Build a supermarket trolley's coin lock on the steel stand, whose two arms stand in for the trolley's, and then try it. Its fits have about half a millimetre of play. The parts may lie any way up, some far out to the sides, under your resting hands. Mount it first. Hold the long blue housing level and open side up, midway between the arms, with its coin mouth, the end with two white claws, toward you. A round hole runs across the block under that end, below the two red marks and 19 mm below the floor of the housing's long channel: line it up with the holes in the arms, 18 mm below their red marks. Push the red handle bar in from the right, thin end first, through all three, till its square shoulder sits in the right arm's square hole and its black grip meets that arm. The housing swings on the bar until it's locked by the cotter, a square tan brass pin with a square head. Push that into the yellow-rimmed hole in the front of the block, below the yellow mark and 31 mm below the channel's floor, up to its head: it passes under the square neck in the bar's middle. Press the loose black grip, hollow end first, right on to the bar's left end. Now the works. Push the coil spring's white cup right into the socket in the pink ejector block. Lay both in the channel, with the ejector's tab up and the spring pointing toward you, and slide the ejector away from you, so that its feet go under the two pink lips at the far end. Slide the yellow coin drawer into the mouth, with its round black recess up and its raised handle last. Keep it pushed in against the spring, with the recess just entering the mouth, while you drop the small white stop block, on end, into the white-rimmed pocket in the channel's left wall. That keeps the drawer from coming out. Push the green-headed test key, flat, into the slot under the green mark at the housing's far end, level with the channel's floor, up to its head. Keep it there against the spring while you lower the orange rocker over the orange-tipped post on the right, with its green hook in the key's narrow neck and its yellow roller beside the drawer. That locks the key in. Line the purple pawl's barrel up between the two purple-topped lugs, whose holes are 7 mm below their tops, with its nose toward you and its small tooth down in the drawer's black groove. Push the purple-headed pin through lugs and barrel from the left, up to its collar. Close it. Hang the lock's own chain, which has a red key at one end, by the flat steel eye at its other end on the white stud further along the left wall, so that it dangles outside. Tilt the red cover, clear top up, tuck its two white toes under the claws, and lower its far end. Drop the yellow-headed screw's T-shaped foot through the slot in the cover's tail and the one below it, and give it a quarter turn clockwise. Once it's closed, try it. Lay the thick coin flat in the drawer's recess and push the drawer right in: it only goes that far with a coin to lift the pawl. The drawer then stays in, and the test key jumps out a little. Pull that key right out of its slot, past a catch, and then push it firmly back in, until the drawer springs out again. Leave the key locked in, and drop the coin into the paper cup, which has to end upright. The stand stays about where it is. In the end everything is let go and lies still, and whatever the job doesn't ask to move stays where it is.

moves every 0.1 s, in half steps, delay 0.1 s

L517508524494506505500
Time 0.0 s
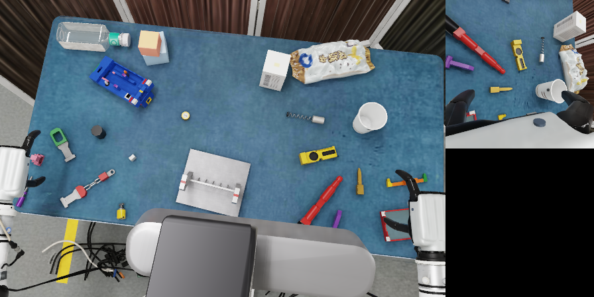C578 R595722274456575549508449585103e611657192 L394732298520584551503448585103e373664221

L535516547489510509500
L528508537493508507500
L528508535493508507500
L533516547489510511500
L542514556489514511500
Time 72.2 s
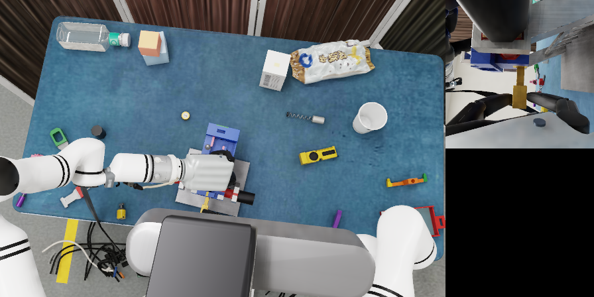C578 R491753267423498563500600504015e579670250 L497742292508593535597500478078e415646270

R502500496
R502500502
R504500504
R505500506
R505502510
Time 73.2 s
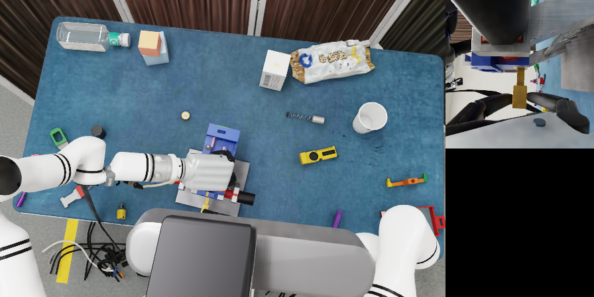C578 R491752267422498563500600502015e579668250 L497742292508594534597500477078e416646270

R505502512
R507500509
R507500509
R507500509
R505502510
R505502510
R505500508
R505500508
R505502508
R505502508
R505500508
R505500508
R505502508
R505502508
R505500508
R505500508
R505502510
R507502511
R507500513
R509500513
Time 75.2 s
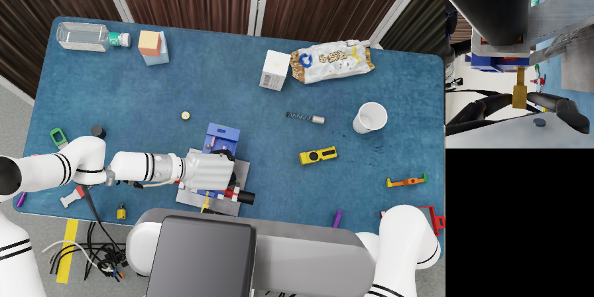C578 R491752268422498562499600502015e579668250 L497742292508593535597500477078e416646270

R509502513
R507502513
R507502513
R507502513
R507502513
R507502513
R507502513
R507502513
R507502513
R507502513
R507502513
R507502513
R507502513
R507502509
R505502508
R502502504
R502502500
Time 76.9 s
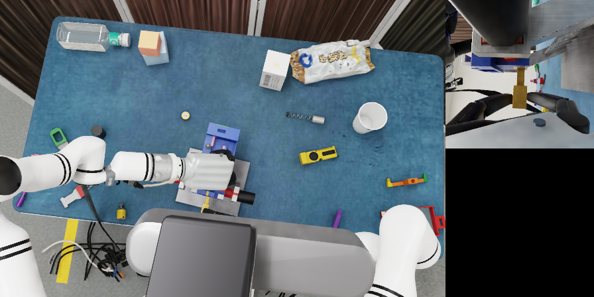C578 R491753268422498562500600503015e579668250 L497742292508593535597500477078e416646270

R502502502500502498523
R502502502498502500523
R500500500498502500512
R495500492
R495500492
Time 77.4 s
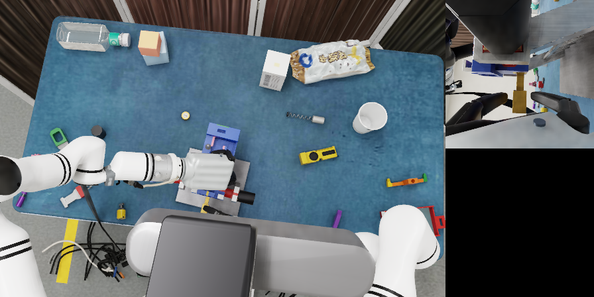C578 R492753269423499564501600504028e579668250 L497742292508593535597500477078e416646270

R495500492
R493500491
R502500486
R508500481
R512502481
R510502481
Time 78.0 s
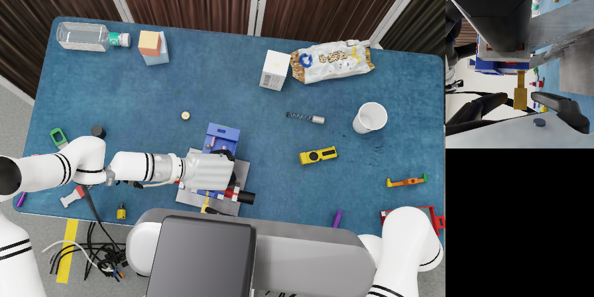C578 R494753268423498564501600503028e581668249 L497742292508593535597500477078e416646270

R508502481
R508502483
R508502483
R506502485
R501502490
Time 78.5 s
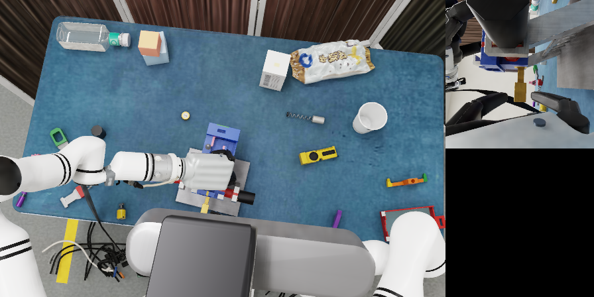C578 R497753265423498564501600503028e584669247 L497742292508593535597500477078e416646270

R499502492
R497502492
R497502492
R497500492
R497500492
R495500492
R495502492
R495502492
R495500492
R495500490
R495500490
R495500490
R481490488494502505500
R466478484489506509500
R462484482489506509469
R472498485491504507469
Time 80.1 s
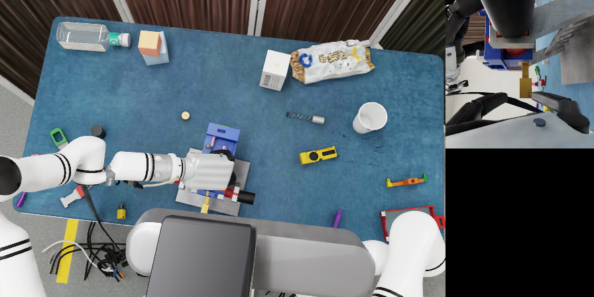C578 R493750264426499568497600499009e583669247 L497742292508593535597500477078e416646270

R479506488492502505494
R481504490492502505500
R485502490494502505500
R487504493496500504500
R490510497494502505500
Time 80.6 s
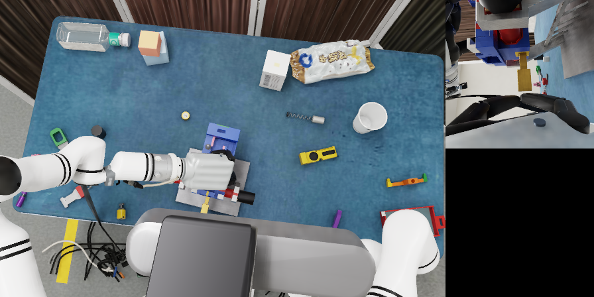C578 R490751264428499570494600495000e581672248 L497742292508593535597500477078e416646270

R490510499494502505500
R491506495
R495504492
R497502492
R497502492
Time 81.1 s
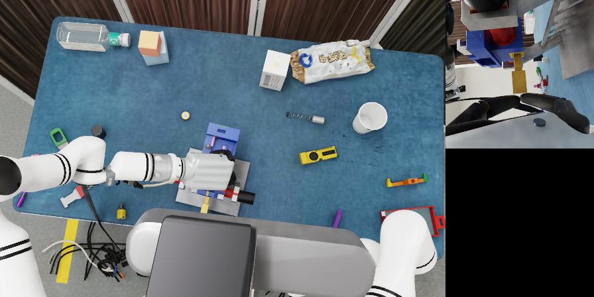C578 R489752264429499571492600494000e581673248 L497742292508593535597500477078e416646270

R495502492
R495502492
R497500492
R497500492
R497500492
R495500492
R495500492
R497500494
R497500494
R498500500
R499500506
R499500508
R499500512
R502500518500498498500
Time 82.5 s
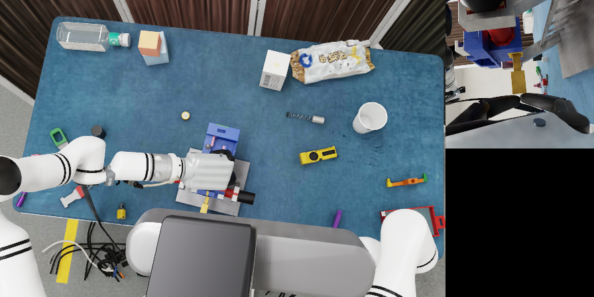C578 R489753264429500570492599492000e580671249 L497742292508593535597500477078e416646270

R504500516
R506500515
R506500515
R506500515
R506500515
R506500515
R506500515
R506500515
R506500515
R506500515
R506500515
R506500515
R506500515
R507500511 L500500500498500500490
R509500507
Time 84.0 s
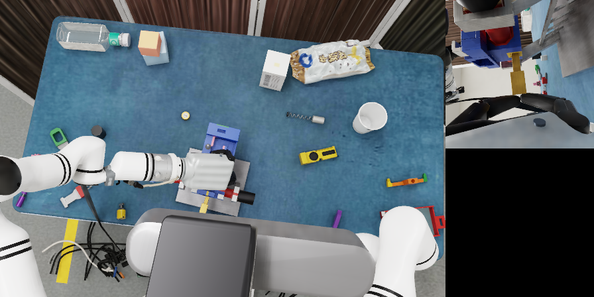C578 R488752265428501569492599490000e580670250 L497742292508594534597500477078e416646270

R509502505
R506502503
R502502500
R500502498
R500502496 L500500500
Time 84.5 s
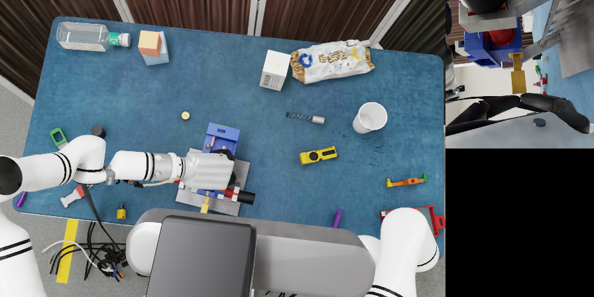C578 R489752264428500569493599492000e580671249 L497742292508594534597500477078e416646270

R499500494 L500502500504500500490
R499500494
R497500494 L500504500502500500490
R495500494 L500506500
R495500494 L498506500504500500490
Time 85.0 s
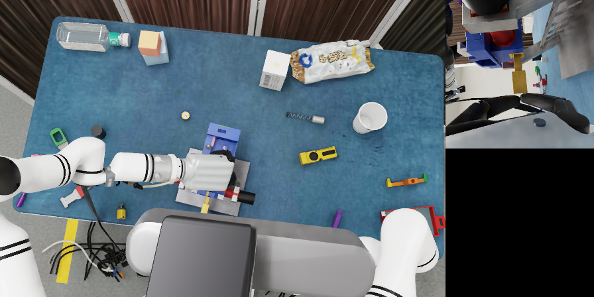C578 R490753264428500570493600493000e580671249 L497742292509593536597500477078e416646270

R495500494 L498504500
R495500494 L498504500
R495500494 L498504500
R498500496 L498504500
L498504500
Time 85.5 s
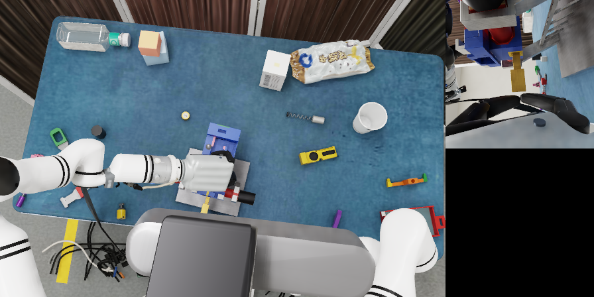C578 R489753264428500570493599492000e580671249 L497742292509592537597500476078e415647270

L500504500
L500504500
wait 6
R500500504
R503500510
R505500513
R505500512
R505498512
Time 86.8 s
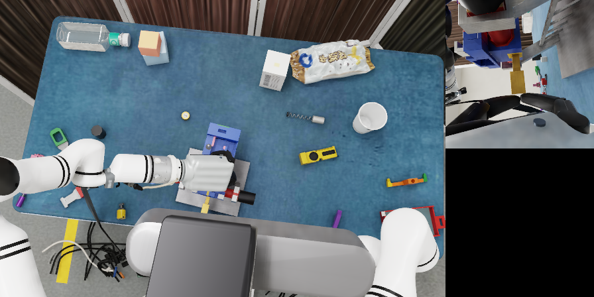C578 R489753264428500570492599491000e580670249 L497742292509592537597500477078e415647270

R506498515
R506500515
R505500513
R505500513
R505500513
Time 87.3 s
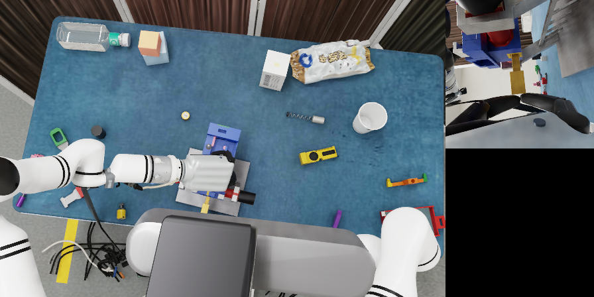C578 R489753265428501569492599491000e580669249 L497742292509592537597500477078e415647270

R505500513
R505500513
R505500513
R505500513
R505500513
R505500513
R505500513
R505500513
R505500512
R507500511 L498502500
R507500513 L498502498
R507500513 L496502498
R510500515 L496500498
R510500515 L496500496
R510500517 L495500494
R510500519 L497502494
R512502519 L497502494
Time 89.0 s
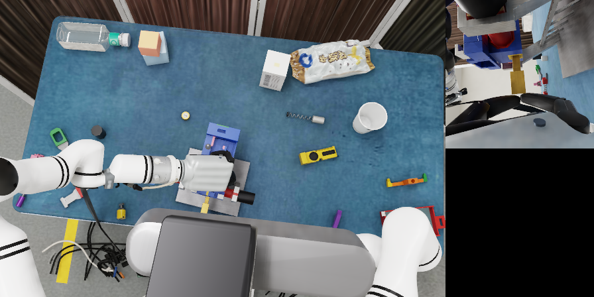C578 R489752265427500569491599490000e580669249 L496742292509592538597500477078e415647270

R512502519504502498500 L497502494
R512502519504502498500 L499502494
R512502519504504498500 L499502494
R512502519504504496500 L499502494
R510500517504504496500 L499502494
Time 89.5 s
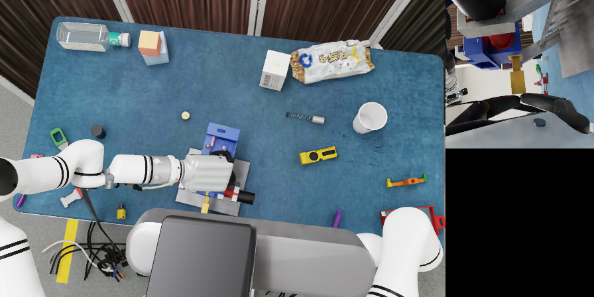C578 R490752265427500569491599490000e581668249 L496742292509592538597500477078e415647270

R510500517506504497500 L499502494
R510500517506502497500 L499502494
R508500517 L499502494
R508500517 L499502494
R510500517 L499502494
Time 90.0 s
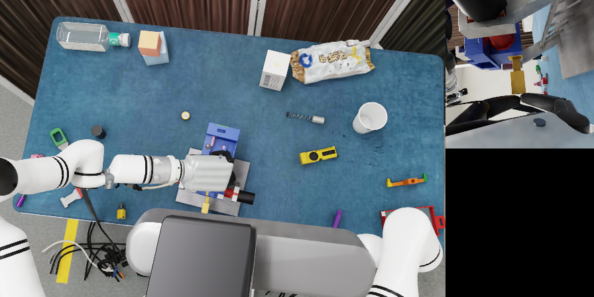C578 R490752265427500569491599491000e581669249 L496742292509592538597500477078e415647270

R510500517 L499502494
R508500517 L499502494
R508500517 L499502494
R508500519 L497502494
R508500521 L497502492
R509500523 L497502492
R511500525 L499500492
R511500527 L499500492
R513498527504504498500 L499502490
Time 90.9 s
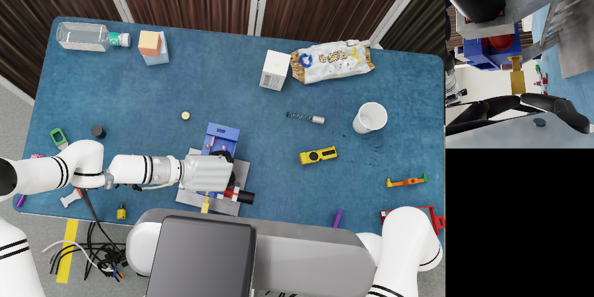C578 R489753265427500568491599490000e580668249 L496742292509592538597500477078e414647270

R513498527506504497500 L499502490
R511500525506504495500 L499502490
R511500525506504495500 L499502492
R511500525506504495500 L499502490
R511500525506504497500 L499502490
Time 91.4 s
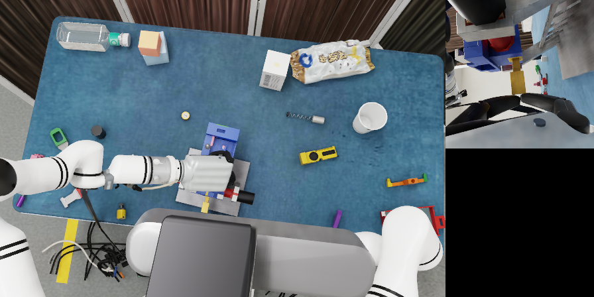C578 R490753266427501569491599490000e580668250 L496742292509592538597500477078e414647270

R511500523506504497500 L499502490
R511500523506504497500 L499502492
R511500523506504497500 L499502492
R511500523506504497500 L499502490
R511500523504504496500 L499502490
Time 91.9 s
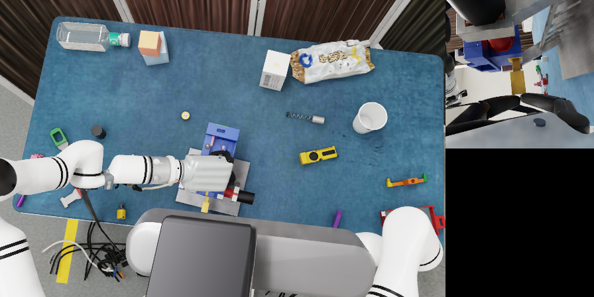C578 R490753266427500569491599490000e580668249 L496742292509592538597500477078e414647270

R511498523504502496500 L499502492
R511498523506502497500 L499502492
R511500523506504497500 L499502492
R511500523506504497500 L499502490
R511500523506504497500 L499502492
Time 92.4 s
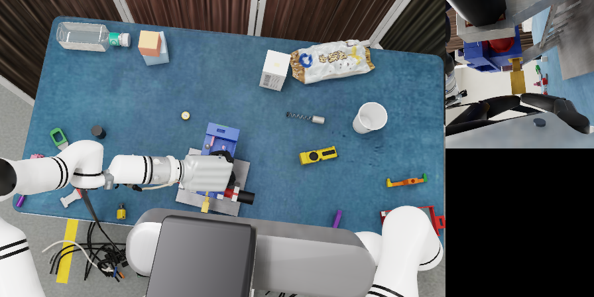C578 R490753266427500568491599490000e580667250 L496742292509592538597500477078e414647270

R511500523506504497500 L499502492
R511500523504504496500 L499502492
R511500523504504496500 L499502492
R510498521506502497500 L499502492
R510498521506502497500 L499502492
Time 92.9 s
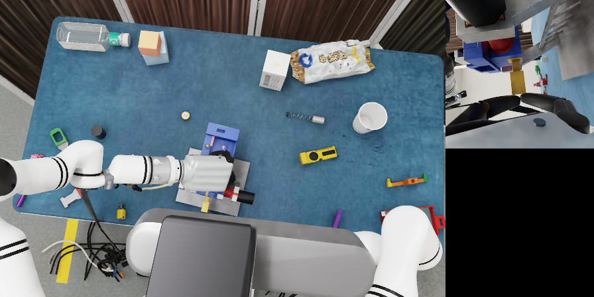C578 R490753266427501569491599490000e580667250 L496742292509592538597500477078e414647270

R510498521506504497500 L499502492
R510500521504504498500 L499502492
R510500521504504498500 L499502492
R510500521504502498500 L499502492
R510500521506502497500 L499502492
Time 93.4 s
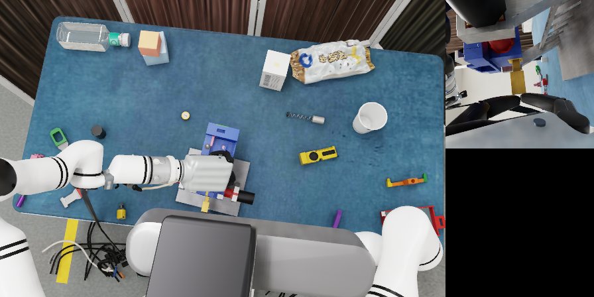C578 R490753266427500569491599490000e580668250 L496742292509592538597500477078e414647270

R510500521506504495500 L499502492
R510500521506504495500 L499502492
R510500521504504498500 L499502492
R510500521 L499502492
R510500521504502498500 L499502492
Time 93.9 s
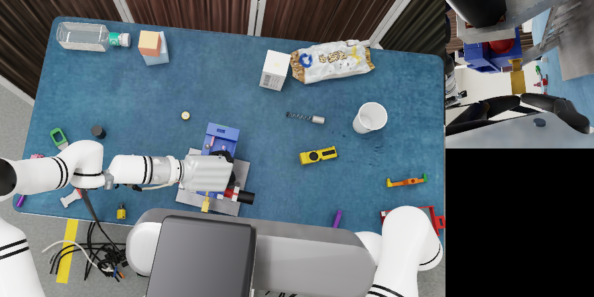C578 R490753266427500569491599490000e580668250 L496742292509592538597500477078e414647270

R510498521506502497500 L499504492
R513498523506502495500 L499506492
R513500525506504495500 L499506492
R513500527506504497500 L499506492
R511500529506504497500 L499504490
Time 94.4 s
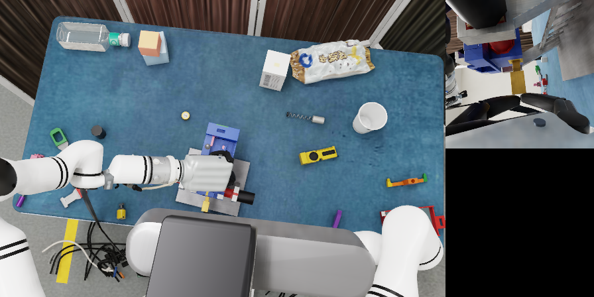C578 R490752266427501568491599490000e580667250 L496742292509592538597500477078e414647270

R511500529506504497500 L499500490
R513498529506504495500 L499500492
R513498527506504495500 L499498492
R513498525506502497500 L499498492
R513500525506502497500 L499500490
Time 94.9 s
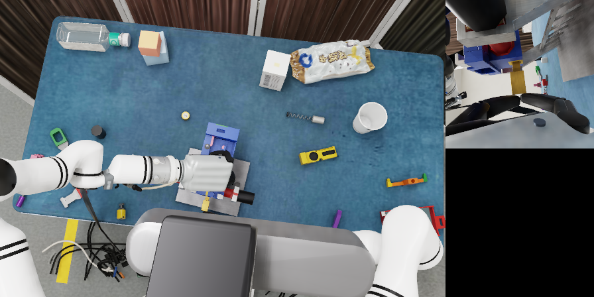C578 R490752267427501568491599490000e580667250 L496742292508592538597500477078e414647270

R513500525506504495500 L501502490
R513500525506504495500 L501504492
R513500525506504495500 L501504492
R513500525506504497500 L501504492
R513500525506504497500 L499504492
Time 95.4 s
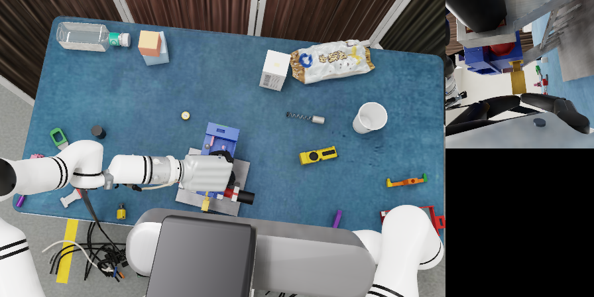C578 R490752267427501568491599490000e580666250 L496742292509592538597500477078e414647270

R513500525506504497500 L499504490
R511500525506504495500 L499504490
R511500525506504495500 L499504492
R511500525506504495500 L499504490
R511500523506504497500 L499504490
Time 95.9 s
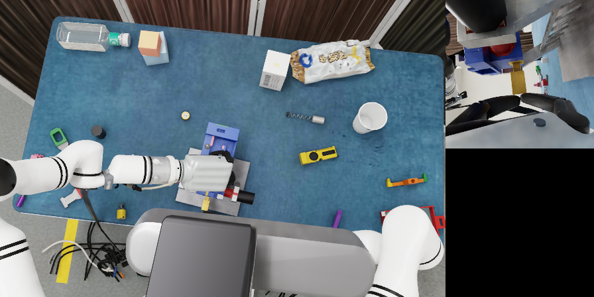C578 R490752267427500568491599490000e580667250 L496742292509592538597500477078e414647270

R511500523504504498500 L499504492
R511500523504504498500 L499504492
R510498521506504497500 L499504490
R510498519504502498500 L499504490
R510500519 L499504492
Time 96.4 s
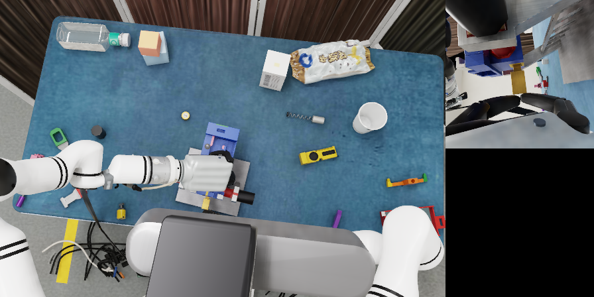C578 R490752268427500569491599490000e580667250 L496742292509592538597500477078e414647270

R510500519504502496500 L499504492
R510500519506504495500 L499504492
R510500517506504497500 L499504492
R510500517 L499504492
R510500517 L499504492
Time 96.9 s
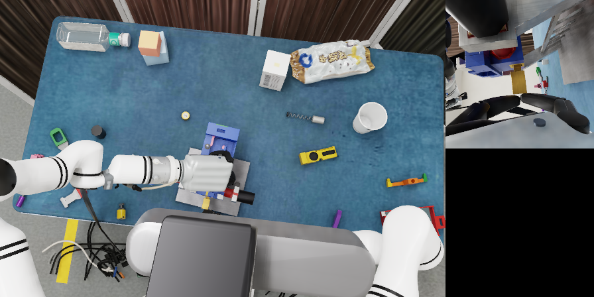C578 R490752268427500569491599491000e580667250 L496742292509592538597500477078e414647270

R510500517 L499504492
R510500517 L499504492
R510500517 L499504492
R510500521 L499504492
R511500523 L499506492
R511500525 L499506492
R511498527 L499506490
R511498523 L499504492
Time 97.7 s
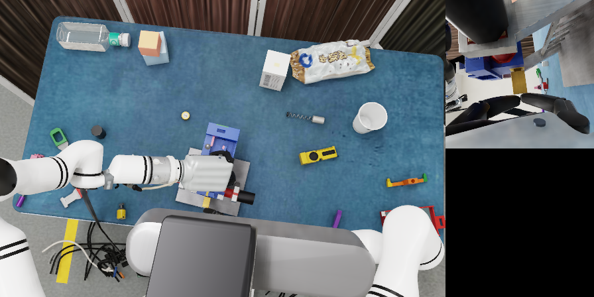C578 R491753270428500569492599491000e580666250 L496742292509592538597500477078e414647270

R508498519 L497502492
R508498519 L497500492
R508498517 L499500492
R508500517 L499500490
R508500517 L499500490
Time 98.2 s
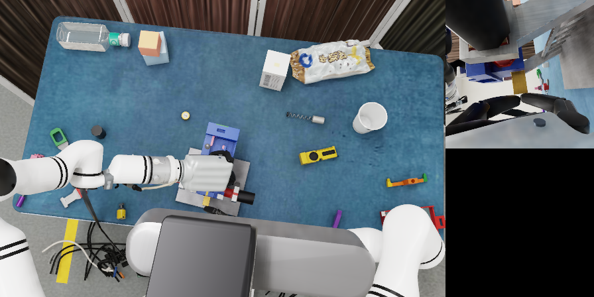C578 R491752270428500569491599491000e580665250 L496742292509592538597500477078e414647270

R508500517 L499502492
R508500517 L499504492
R508500517 L499504492
R508500517 L499504492
R508500517 L499504492
R508500517 L499504492
R508500517 L499504492
R508498517 L499504490
R508498517 L499504490
R508500517 L499504492
R508500517 L499504492
R508498517 L499504492
R508498517 L499504490
R508498517 L499504490
R508498517 L499504492
R510498519 L499504490
R511498523 L499504490
R511500523 L499504490
R511500523 L499504490
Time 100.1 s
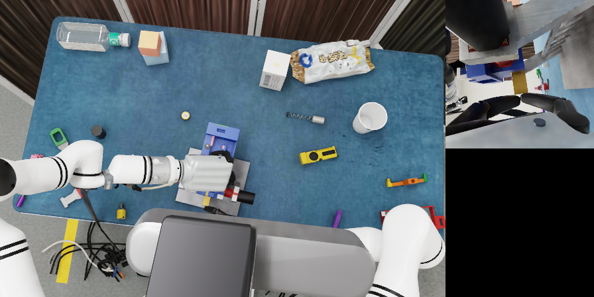C578 R491752270428500569491599490000e579664251 L496742292509592538597500477078e414647270

R511498523 L499504490
R511498523504502496500 L499504490
R511498523504502496500 L499504490
R511498523506502497500 L499504490
R511498523506504497500 L499504490
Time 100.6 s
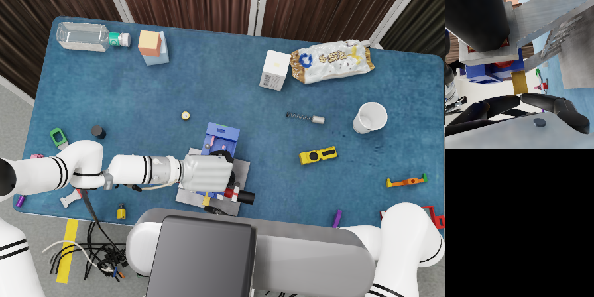C578 R491752270427501568492599490000e579664251 L496742292509592538597500477078e414647270

R511500523506504497500 L499504490
R511500523506504497500 L499504490
R511498523506504497500 L499504490
R511498523504504498500 L499504490
R511498523504504498500 L499504490
